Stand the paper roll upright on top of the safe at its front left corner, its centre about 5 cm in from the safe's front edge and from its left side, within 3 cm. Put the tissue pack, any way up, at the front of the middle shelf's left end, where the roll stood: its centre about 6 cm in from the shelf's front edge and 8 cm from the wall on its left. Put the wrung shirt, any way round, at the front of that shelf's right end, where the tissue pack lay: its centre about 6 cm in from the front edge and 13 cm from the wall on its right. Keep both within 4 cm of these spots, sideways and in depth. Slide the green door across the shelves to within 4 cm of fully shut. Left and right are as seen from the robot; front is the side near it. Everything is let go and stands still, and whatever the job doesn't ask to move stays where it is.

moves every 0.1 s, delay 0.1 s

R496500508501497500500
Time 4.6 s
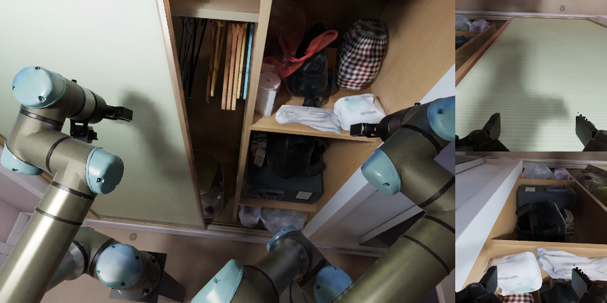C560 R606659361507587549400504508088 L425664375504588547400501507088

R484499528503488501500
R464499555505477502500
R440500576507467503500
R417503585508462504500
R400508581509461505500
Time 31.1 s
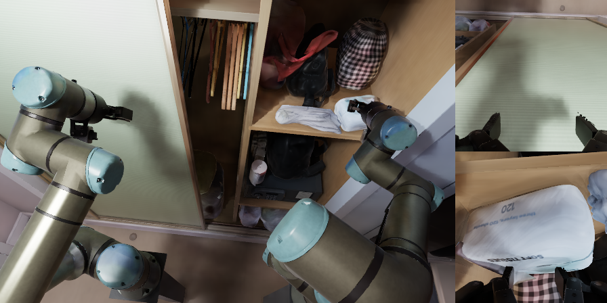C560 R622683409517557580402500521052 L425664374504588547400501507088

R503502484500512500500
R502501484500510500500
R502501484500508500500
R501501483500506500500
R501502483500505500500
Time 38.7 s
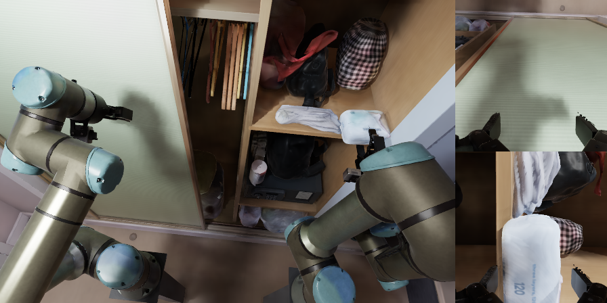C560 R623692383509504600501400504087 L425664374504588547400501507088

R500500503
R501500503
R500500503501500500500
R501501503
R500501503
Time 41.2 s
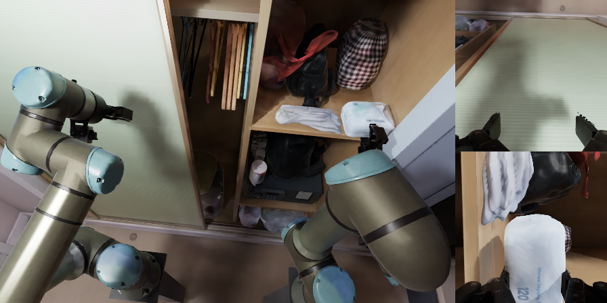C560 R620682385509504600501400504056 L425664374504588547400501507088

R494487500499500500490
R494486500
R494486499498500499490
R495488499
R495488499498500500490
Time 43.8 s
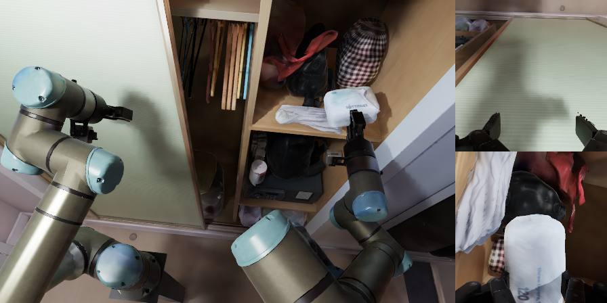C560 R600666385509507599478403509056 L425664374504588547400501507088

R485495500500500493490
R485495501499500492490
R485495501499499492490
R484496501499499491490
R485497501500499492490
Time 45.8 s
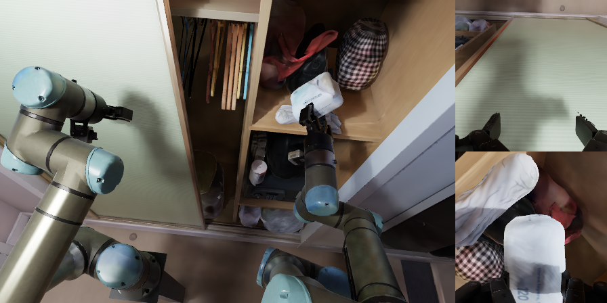C560 R572662388510503599426434510056 L425664374504588547400501507088

R484500502500500489490
R485500502500499489490
R484500502500500489490
R485499501499500489490
R484499502500500489490
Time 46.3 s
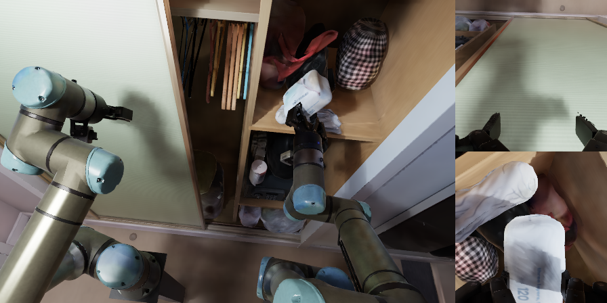C560 R565662389510502599415448510056 L425664374504588547400501507088

R485499502500499489490
R484499502500499489490
R485500502499500489490
R484499502499500488490
R484499502500500488490
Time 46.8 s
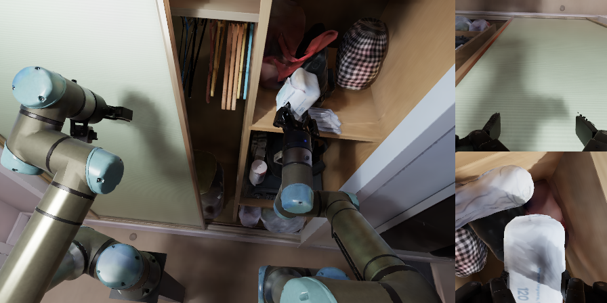C560 R557661390510501599407464510056 L425664374504588547400501507088

R484499501500499489490
R484500502500499490490
R485500502499500489490
R485501502500500489490
R485503502500500490490
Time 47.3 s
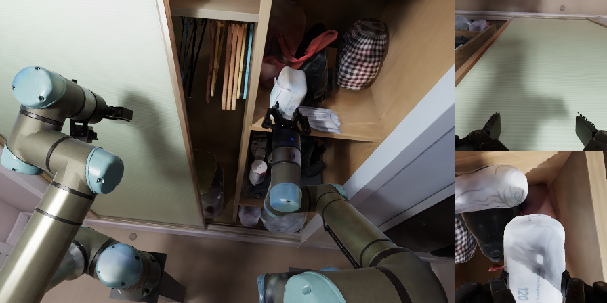C560 R550661390509500600402482509056 L425664374504588547400501507088

R485505502500500492490
R485506503499500493490
R487507502499500494490
R487509503499500494490
R488510502500500495490
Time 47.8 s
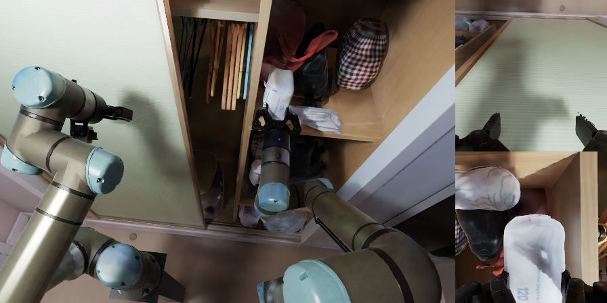C560 R544663391509500600401494509056 L425664374504588547400501507088

R489511503500500496490
R492513502500500497490
R494514502
R496515501
R498516500
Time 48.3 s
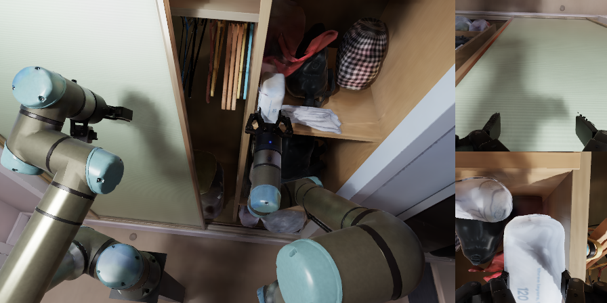C560 R540668392509499600400499509056 L425664374504588547400501507088

R500517499
R500517499
R500517500
R500517500
R502516500
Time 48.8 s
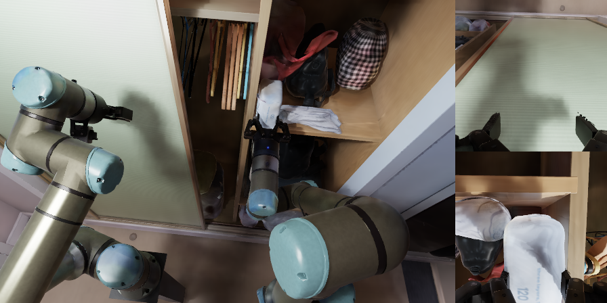C560 R539676392509499600400499509056 L425664374504588547400501507088

R504515501
R503510501
R506506502
R508503502
R510504503
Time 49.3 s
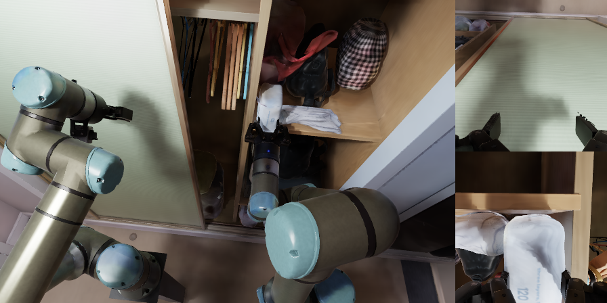C560 R541681393509499600400499509056 L425664374504588547400501507088

R508503503
R507502504
R507502504
R506502504
R504501502
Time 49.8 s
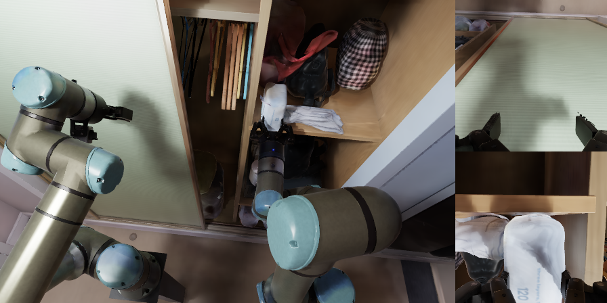C560 R544682395509499600400499509056 L425664374504588547400501507088

R502501503
R502501503
R503501505
R502501504
R502500504
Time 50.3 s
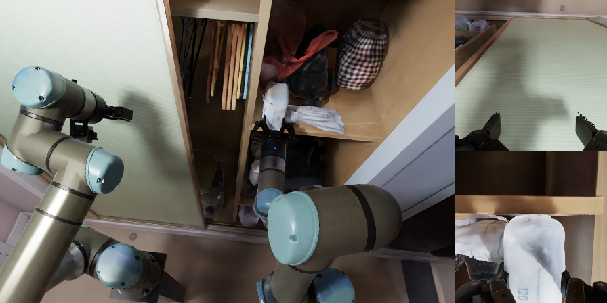C560 R546682396509499600400500509056 L425664374504588547400501507088

R501500503
R502500504
R501501503
R501502503
R501502502
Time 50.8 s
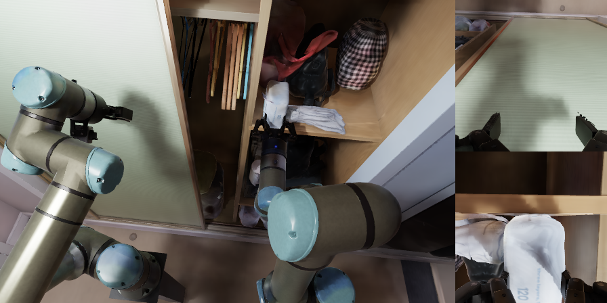C560 R546682397509499600400500509056 L425664374504588547400501507088

R501501503
R501501503
R501502503
R501502502
R501502502
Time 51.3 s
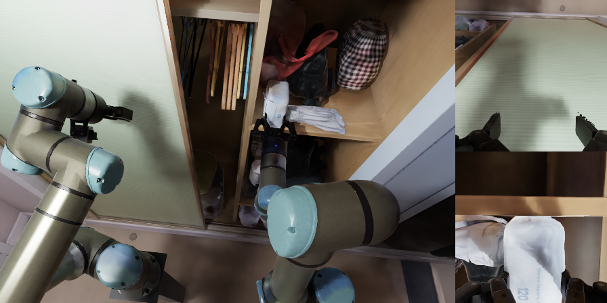C560 R546683399509499600400500509056 L425664374504588547400501507088

R501502502
R501502503
R501502502
R500502501
hold
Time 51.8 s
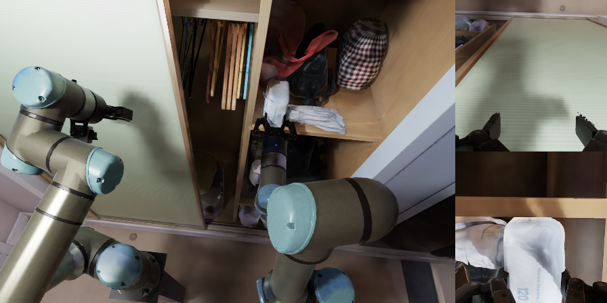C560 R547683399509499600400499509056 L425664374504588547400501507088

hold
R500501500499500499525
R500501500499500499525
R500501500500500499525
R500499499501500500519
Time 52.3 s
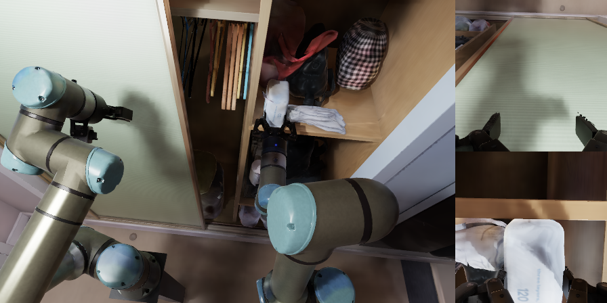C560 R547683399509500600400500509067 L425664374504588547400501507088

R500499495500500500507
R500498492
R500498487
R499498486
R499497485
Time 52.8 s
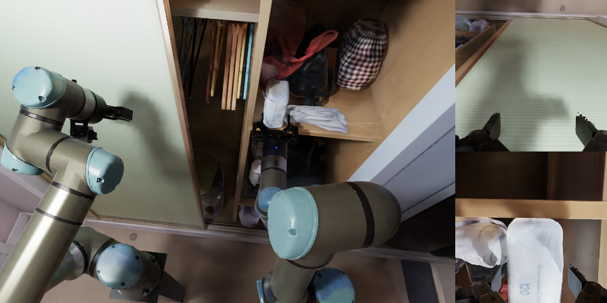C560 R547683396509500600400500509080 L425664374504588547400501507088

R499496485
R500496485
R500496485499499499500
R502494487497499495500
R503492488495498492500
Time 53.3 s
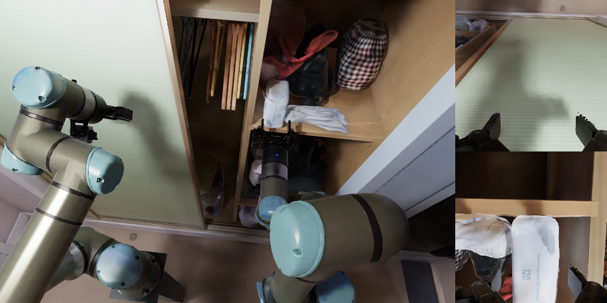C560 R546682390509501600400501509080 L425664374504588547400501507088

R505490491493497489500
R506489493491497488500
R508488494490497487500
R508488494490497486500
R508488494490496486500
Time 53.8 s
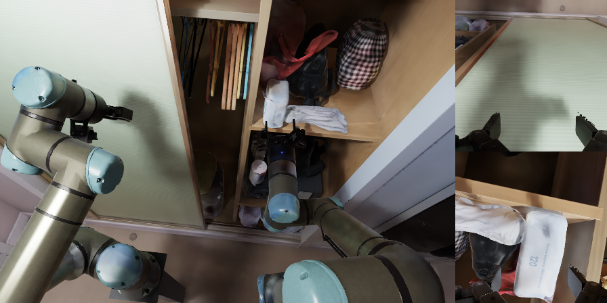C560 R549678386506513599402520503080 L425664374504588547400501507088

R507488495490496486500
R507487495490496486500
R507487495490497486500
R508487495490497486500
R508487495490497486500
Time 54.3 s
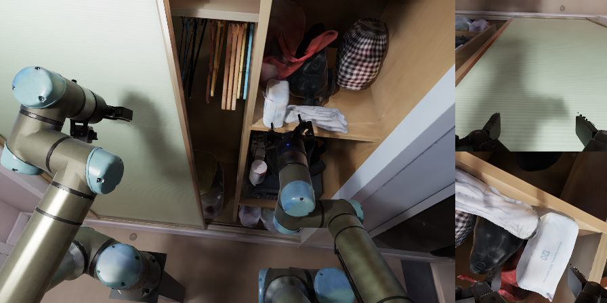C560 R552673383505529596409541492080 L425664374504588547400501507088

R508487495490496486500
R507487495490496486500
R507489495491496487500
R507489495491497488500
R505493497495499493500
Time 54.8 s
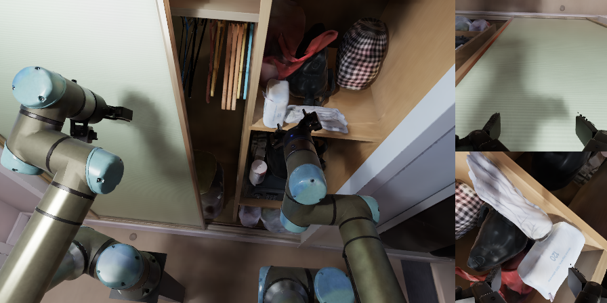C560 R556668381507543590421557479080 L425664374504588547400501507088

R502496499498500497500
hold
hold
hold
R501501502499499499500
R503503507496498496500
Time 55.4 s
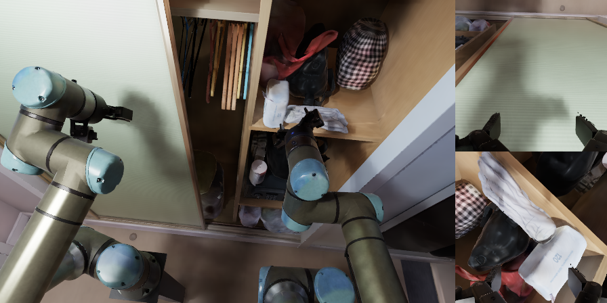C560 R557667380508546589423560476080 L425664374504588547400501507088

R508505513491496492500
R512507519487494488500
R516510521483492485500
R518512523480490484500
R521513521478488484500
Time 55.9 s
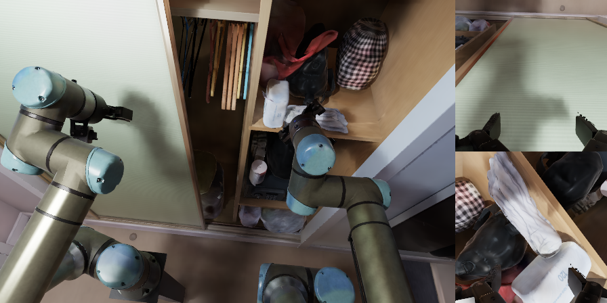C560 R561670387510560579437565458080 L425664374504588547400501507088

R522513519477486485500
R523514515477484486500
R522512512477484488500
R521510508479484490500
R518508505481485493500
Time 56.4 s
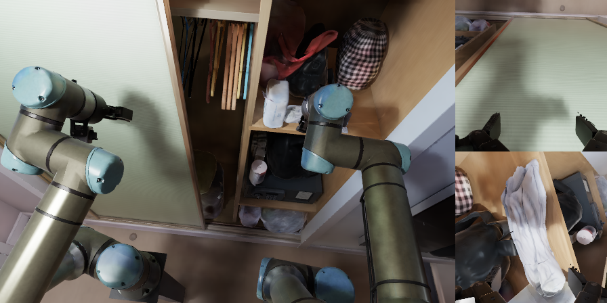C560 R571677394510583555465555424080 L425664374504588547400501507088

R516507503485487495500
R512504502488490497500
R507502501493493498500
R503500500497497500500
hold
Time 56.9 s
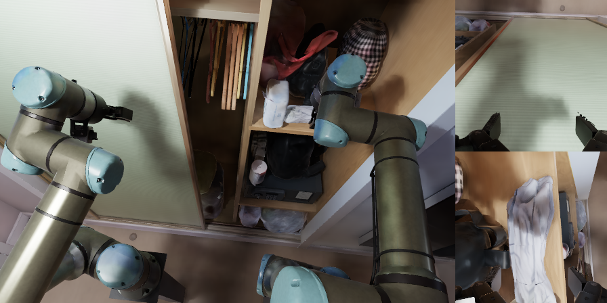C560 R577679395508592538483539410080 L425664374504588547400501507088

hold
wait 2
R501502502500499500500
R502507504
R503511507500497500500
R504514507
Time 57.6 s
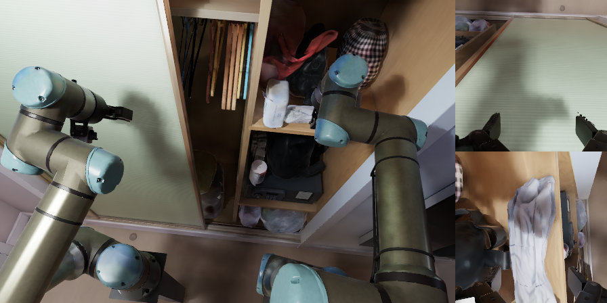C560 R577681396507592538484539409080 L425664374504588547400501507088

R504514507500497500500
R503514506
R501510504
R501509504
R501509504500499500500
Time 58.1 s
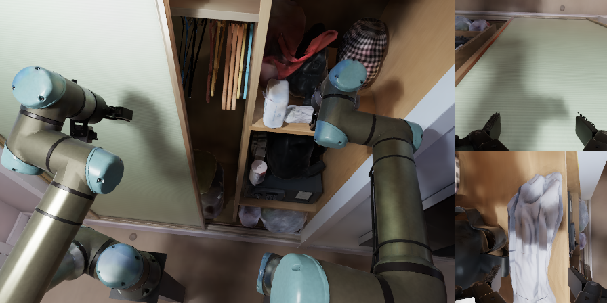C560 R579686399506592539486539409080 L425664374504588547400501507088

R501510504
R501510504
R501509503
R501509503
R500508503
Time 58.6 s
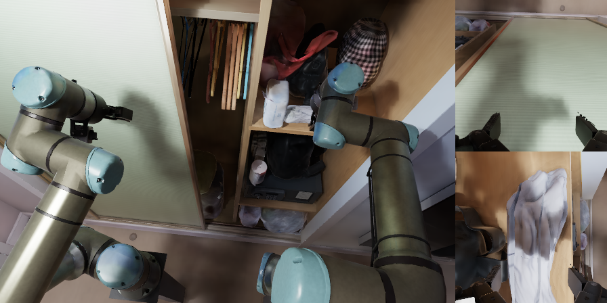C560 R579689400505592539487539409080 L425664374504588547400501507088

R500506502
R500505502
R500505501
R500506502
R500506502
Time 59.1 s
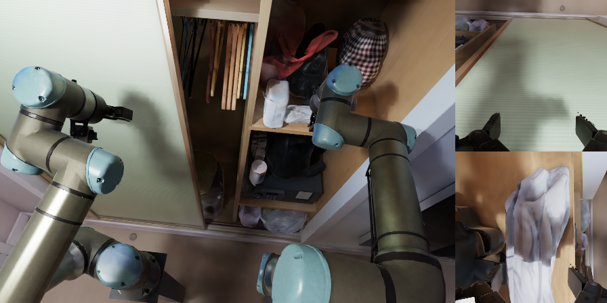C560 R579691401505592539487539409080 L425664374504588547400501507088

R500505502
R500505501
R500504501
R500504501
R500503501
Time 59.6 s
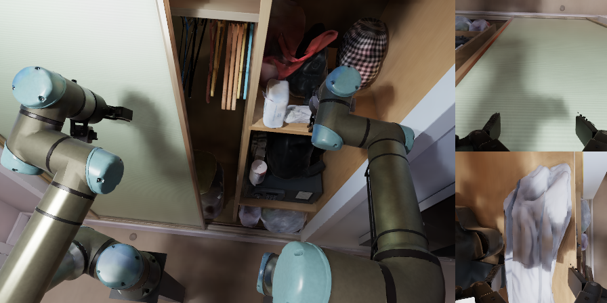C560 R579693402505592539487539409080 L425664374504588547400501507088

R500503501
R500504501
R499504501
R499504501
R500504501
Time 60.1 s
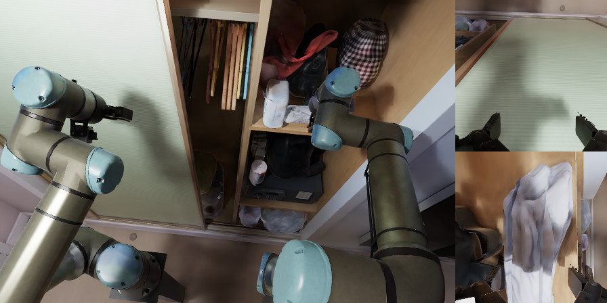C560 R579694402505592539487539409080 L425664374504588547400501507088

R500504501
R500504501
R500504501
R500504501500500500460
R500503501500500500460
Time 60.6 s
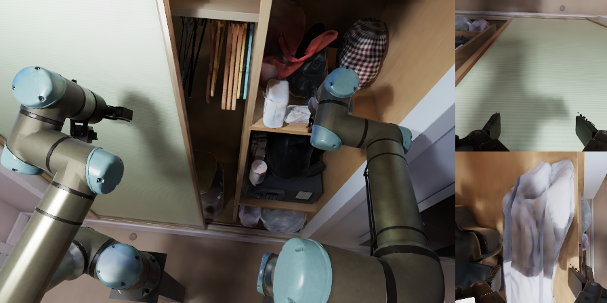C560 R579695403505592539487539409080 L425664374504588547400501507088

R500502500500500500460
R500502500499500500460
R500502500499500500460
R500502500499500500460
R501497499500500500460
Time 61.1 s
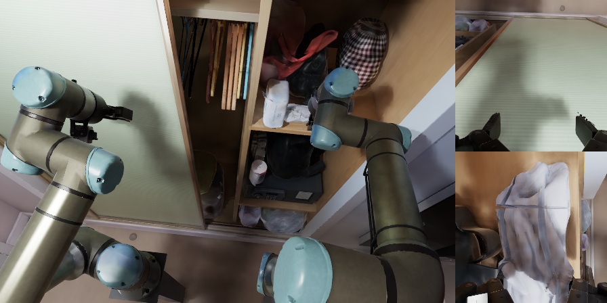C560 R579695403505592539487539409062 L425664374504588547400501507088

R502493499
R503488499
R505484500
R508485500
R510486501
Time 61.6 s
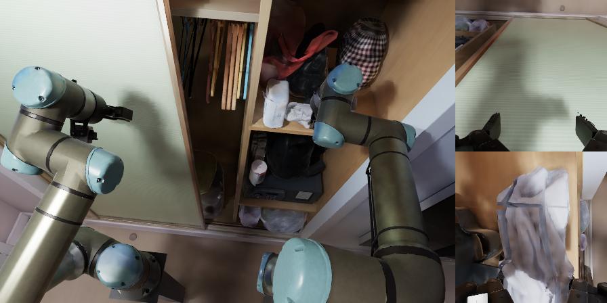C560 R581692403505592538487538409062 L425664374504588547400501507088

R512491501501499500490
R514493501
R515496500500498500490
R515497500
R515497501
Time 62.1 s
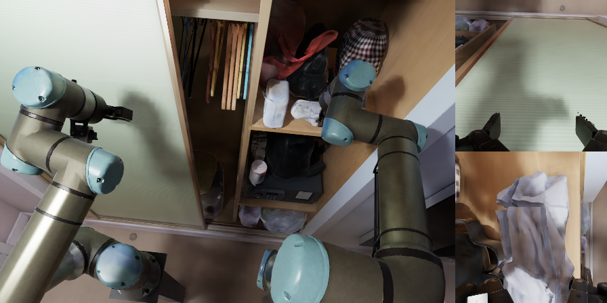C560 R587689403505592538488539408062 L425664374504588547400501507088

R515499501501499500490
R515499501
R516499501
R515498501500499500490
R514499501
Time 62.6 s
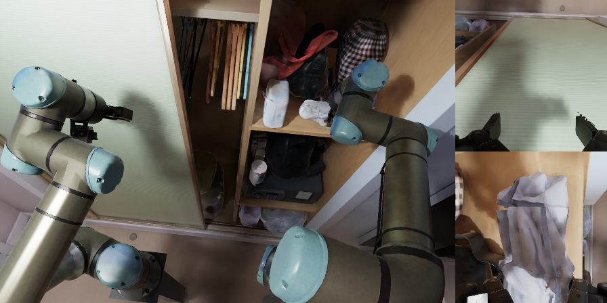C560 R593689403504592539490539408062 L425664374504588547400501507088

R509499501
R509500501501499500490
R509501501
R510502501
R508503500
